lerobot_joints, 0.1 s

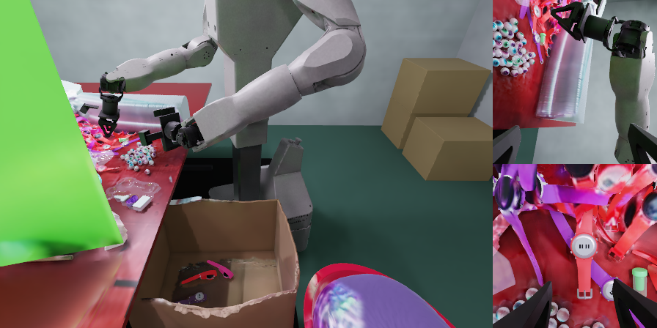R joints -16 -4 29 70 -61 -51 -53, 603 -38 99, 31 -2 -95, -9 -100 -1, 51. L joints -21 51 -17 -96 101 39 30, 383 234 219, 41 -89 -21, 4 -21 98, 89. Torso joints -116. Base. Camera 359 1115 633, -25 -79 -56, -95 31 0
{"right_j1.pos": -16.2, "right_j2.pos": -3.6, "right_j3.pos": 28.9, "right_j4.pos": 70.3, "right_j5.pos": -61.0, "right_j6.pos": -50.7, "right_j7.pos": -52.8, "right_grip.pos": 57, "left_j1.pos": -21.0, "left_j2.pos": 51.1, "left_j3.pos": -16.9, "left_j4.pos": -96.4, "left_j5.pos": 100.5, "left_j6.pos": 39.0, "left_j7.pos": 29.8, "left_grip.pos": 99, "t1.pos": -116.4, "forward.pos": 0.0, "left.pos": 0.0, "turn_left.pos": 0.0}

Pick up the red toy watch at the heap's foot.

{"right_j1.pos": -16.9, "right_j2.pos": -4.0, "right_j3.pos": 30.1, "right_j4.pos": 69.1, "right_j5.pos": -61.4, "right_j6.pos": -49.8, "right_j7.pos": -52.3, "right_grip.pos": 56, "left_j1.pos": -21.0, "left_j2.pos": 51.1, "left_j3.pos": -16.9, "left_j4.pos": -96.4, "left_j5.pos": 100.5, "left_j6.pos": 39.0, "left_j7.pos": 29.8, "left_grip.pos": 99, "t1.pos": -116.4, "forward.pos": 0.0, "left.pos": 0.0, "turn_left.pos": 0.0}
